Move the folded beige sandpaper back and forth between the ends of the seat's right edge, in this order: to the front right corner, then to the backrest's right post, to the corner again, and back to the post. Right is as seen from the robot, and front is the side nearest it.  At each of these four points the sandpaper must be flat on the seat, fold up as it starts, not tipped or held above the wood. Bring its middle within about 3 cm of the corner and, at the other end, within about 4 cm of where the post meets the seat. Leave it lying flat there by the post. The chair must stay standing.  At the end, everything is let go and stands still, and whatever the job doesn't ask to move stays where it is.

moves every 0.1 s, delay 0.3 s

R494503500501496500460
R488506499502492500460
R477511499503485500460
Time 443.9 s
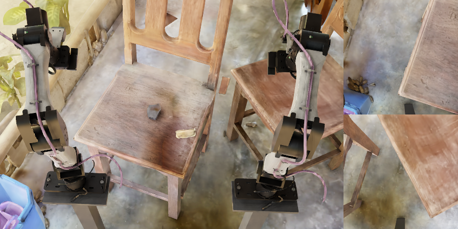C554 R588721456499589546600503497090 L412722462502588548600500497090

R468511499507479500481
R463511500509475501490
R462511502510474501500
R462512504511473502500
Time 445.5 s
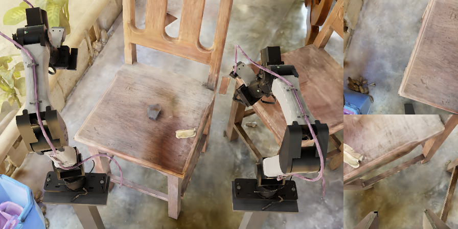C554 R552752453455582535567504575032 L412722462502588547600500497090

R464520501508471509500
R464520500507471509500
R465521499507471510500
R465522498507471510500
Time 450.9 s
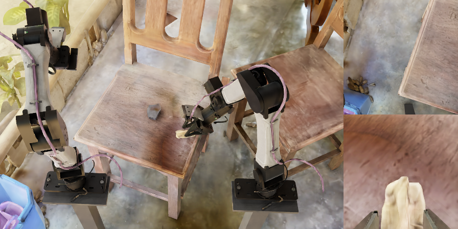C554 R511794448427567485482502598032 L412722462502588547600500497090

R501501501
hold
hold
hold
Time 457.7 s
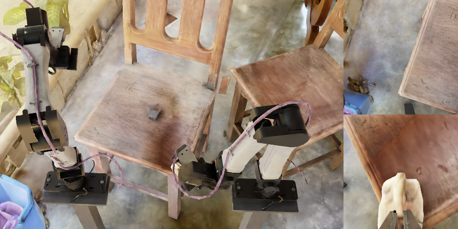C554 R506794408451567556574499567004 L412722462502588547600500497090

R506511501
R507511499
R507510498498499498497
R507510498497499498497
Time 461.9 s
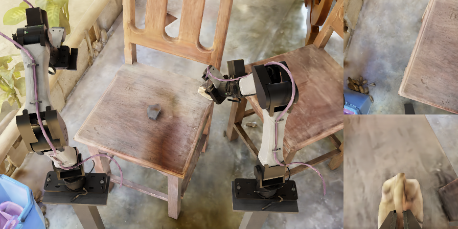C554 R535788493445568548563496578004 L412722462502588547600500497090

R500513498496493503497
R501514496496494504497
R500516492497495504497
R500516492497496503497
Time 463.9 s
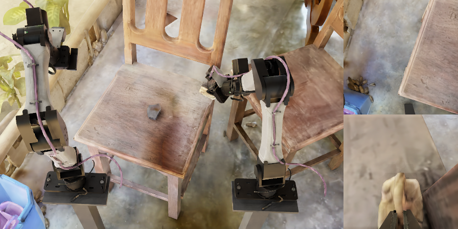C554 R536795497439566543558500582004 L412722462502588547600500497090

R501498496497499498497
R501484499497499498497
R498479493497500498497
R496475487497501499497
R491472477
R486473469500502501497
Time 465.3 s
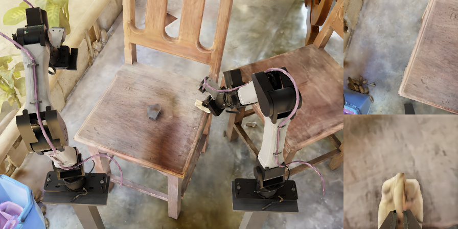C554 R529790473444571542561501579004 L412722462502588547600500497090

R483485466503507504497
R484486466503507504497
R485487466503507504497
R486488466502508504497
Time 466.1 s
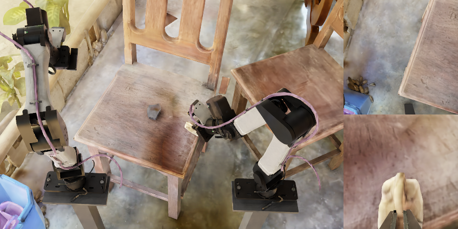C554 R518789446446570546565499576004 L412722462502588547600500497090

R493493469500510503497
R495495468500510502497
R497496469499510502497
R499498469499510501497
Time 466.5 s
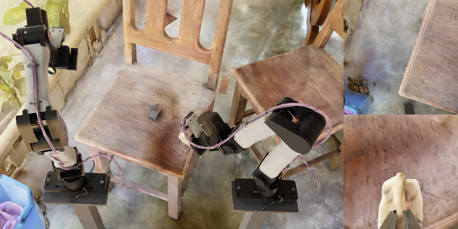C554 R512787433446569549566498575004 L412722462502588547600500497090

R501499470499510501497
R501498470500510501497
R499496472500510502497
R497495474500509502497
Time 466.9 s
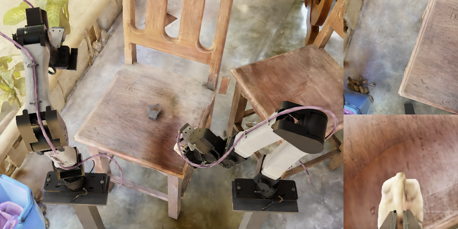C554 R509787421448569550568498573004 L412722462502588547600500497090

R496493482500509502497
R498493487501509502497
R501499494501508502497
R502506497501506502497
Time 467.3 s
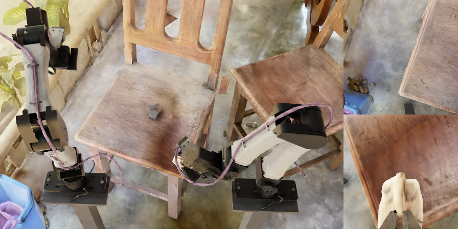C554 R507788410449569551570498572004 L412722462502588547600500497090

R502511501501505501497
R501511501500503503497
R501507501500502503497
R501505500500502504497
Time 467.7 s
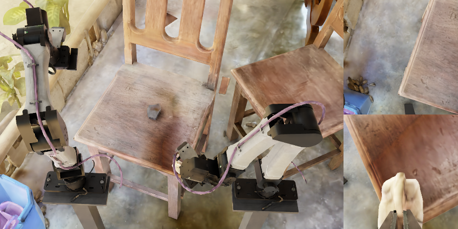C554 R508790408452569554573497569004 L412722462502588547600500497090

R499503500500502504497
R501505501500502503497
R502504501501501503497
R502505500
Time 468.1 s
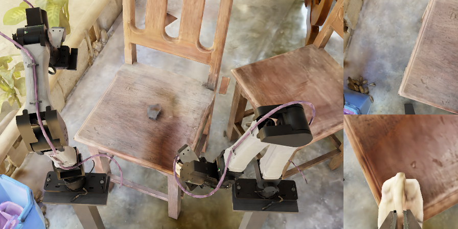C554 R508794408453569554573497568004 L412722462502588547600500497090

R502507499
R502508499
R502508498
R503508498497500498497
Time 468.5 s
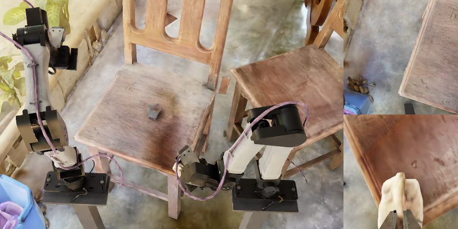C554 R508795409451566556574498567004 L412722462502588547600500497090

R503508497497500498497
R504507497496499498497
R504507497496499498497
R504507497496499498497
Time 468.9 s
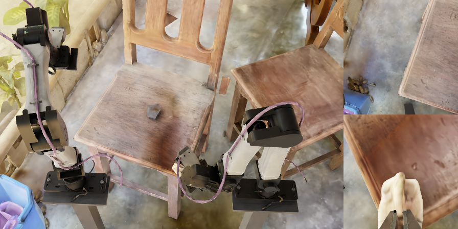C554 R508795409450565557574498567004 L412722462502588547600500497090

R504507497496499498497
R503507497496499498497
R502496498496499497497
R501484499496499497497
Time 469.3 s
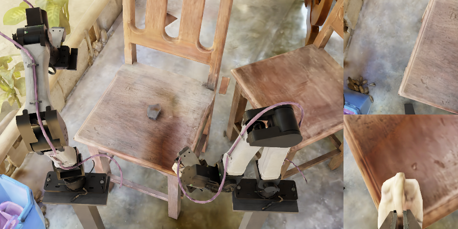C554 R508795409450565558574498567004 L412722462502588547600500497090

R502481504496499497497
R503481509498498498497
R507491517499497497497
R509498522499495496497
R510500525499494497497
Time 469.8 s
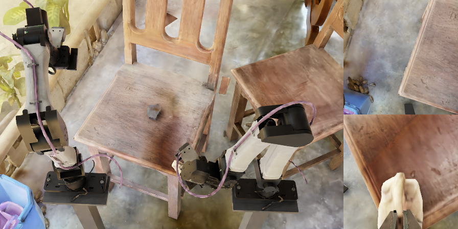C554 R507790411450565557575501566004 L412722462502588547600500497090

R507499526499492499497
R502495525499490501497
R499493526500489502497
R498492525500488503497
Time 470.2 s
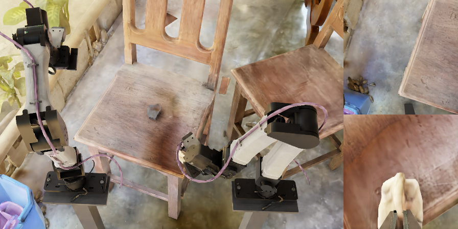C554 R513791421455569557577497564004 L412722462502588547600500497090

R498492525500487503497
R499494526500487503497
R499495528500487503497
R497493530501487503497
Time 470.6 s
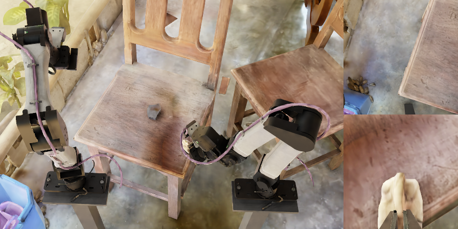C554 R516791433454569555576498565004 L412722462502588547600500497089

R494488534502486504497
R493485536503486505497
R495486537503486505497
R497488535503487505497
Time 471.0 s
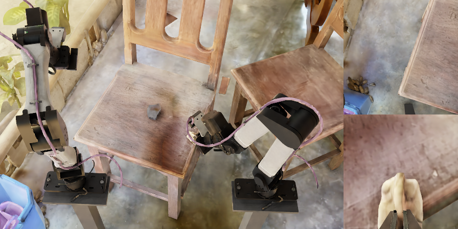C554 R522793444454572552574499568004 L412722462502588547600500497089

R498489535502487504497
R499489534502487504497
R501490534501487503497
R503493532500488503497
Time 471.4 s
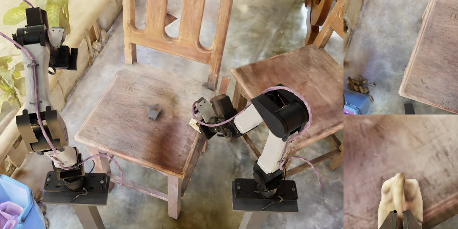C554 R525792458450570550570499571004 L412722462502588547600500497089

R504495531499488502497
R505495530499488502497
R505495529499489502497
R506495529499490503497
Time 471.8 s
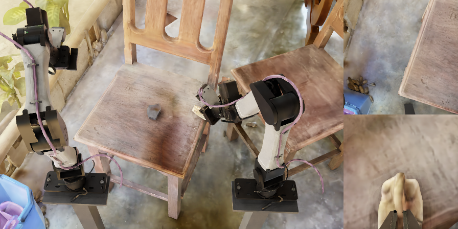C554 R528791472447569549567499574004 L412722462502588547600500497089

R507496529498490503497
R507496527498491503497
R506496525498492503497
R501496512498492503497
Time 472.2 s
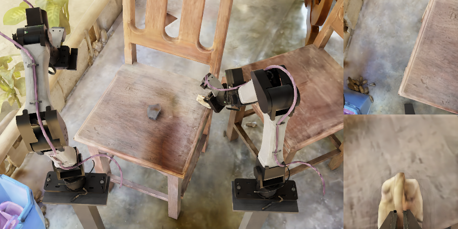C554 R533790484445569547564498577004 L412722462502588547600500497089

R499498506497493503497
R498500504497493503497
R497502503498494503497
R498504501498495503497
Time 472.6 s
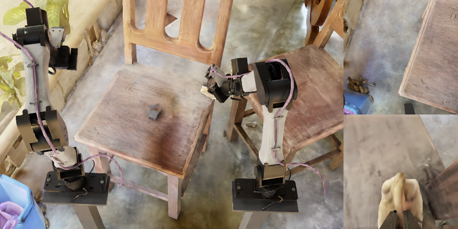C554 R537791494444569546561498579004 L412722462502588547600500497089

R497506496498496503497
R496505497499496504497
R496504497500496504497
R495504497500497503497
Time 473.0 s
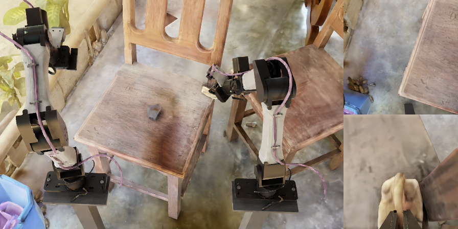C554 R538794495444570543560499580004 L412722462502588547600500497089

R496506497500497502497
R496509496499498502497
R496512496
R496513496
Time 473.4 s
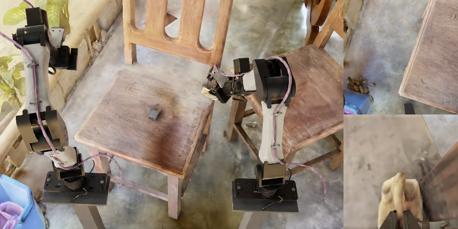C554 R538795495442569543559500581004 L412722462502588547600500497089

R497512496
R498512497
R498512497
R498512497
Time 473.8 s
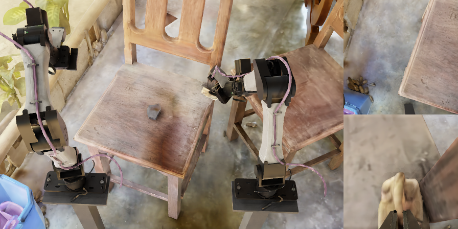C554 R538795496439567543558501581004 L412722462502588547600500497089

R498512496
R498512497
R498512496
R498512496
R498512497498499498518
R498512496498499498518
R498511496498499498514
R496507495
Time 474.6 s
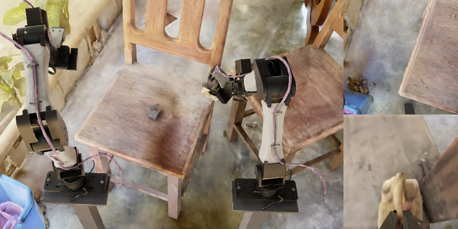C554 R538795496439566543558501581007 L412722462502588547600500497089

R496507495
R496506494
R498495496
R499483497
R503473494
R507464491
R510458487
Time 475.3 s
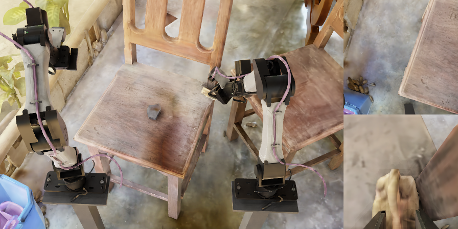C554 R539797496440567543559500581021 L412722462502588547600500497089

R513456486
R517463481
R517471473499498502500
R510479473498497503500
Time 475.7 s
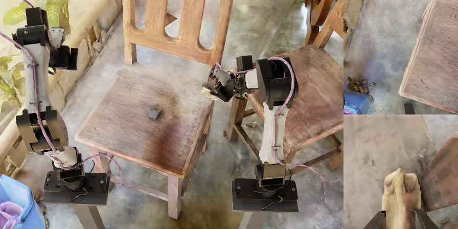C554 R541788494442569543559499581021 L412722462502588547600500497089

R504482477499496504500
R500483483500496504500
R499483485500496504500
R498482487500497504500
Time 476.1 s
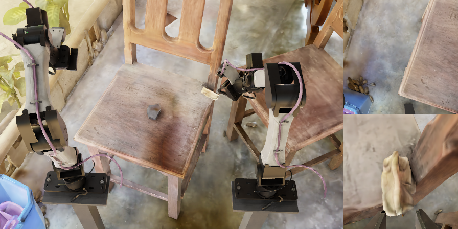C554 R547784490444570543560499580021 L412722462502588547600500497089

R497482490501497505500
R496484491501497505500
R496485492501497505500
R496485493501497505500
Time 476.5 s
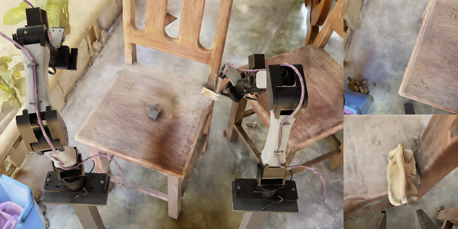C554 R548784487444571542559499580021 L412722462502588547600500497089

R495485493501497504500
R496487495501498504500
R497491496500498503500
R498498497
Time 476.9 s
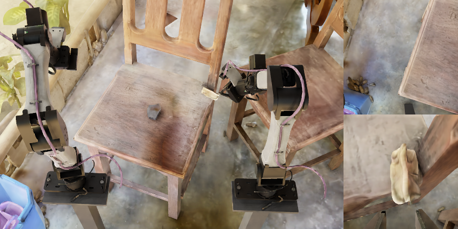C554 R548782486442570542559500581021 L412722462502588547600500497089

R500501498
hold
hold
hold
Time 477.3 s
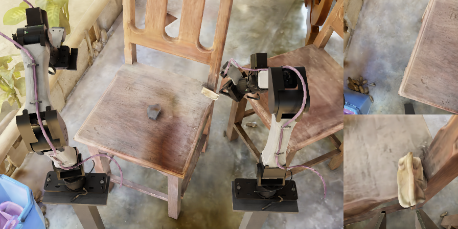C554 R547779485439568541557502582021 L412722462502588547600500497089

R500501502
hold
hold
hold
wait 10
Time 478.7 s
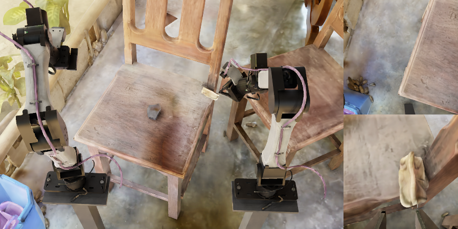C554 R547779485439568541557502582021 L412722462502588547600500497089

hold
hold
hold
hold
hold
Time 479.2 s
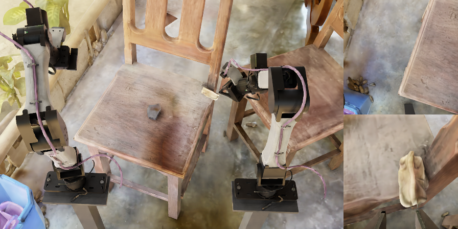C554 R547780485439568541557502582021 L412722462502588547600500497089

hold
hold
hold
hold
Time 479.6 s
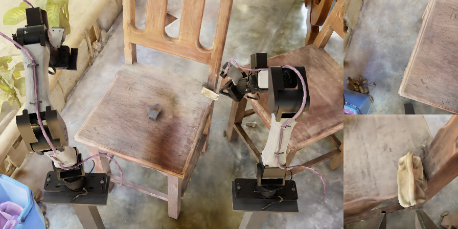C554 R547780485439568541557501582021 L412722462502588547600500497089

done
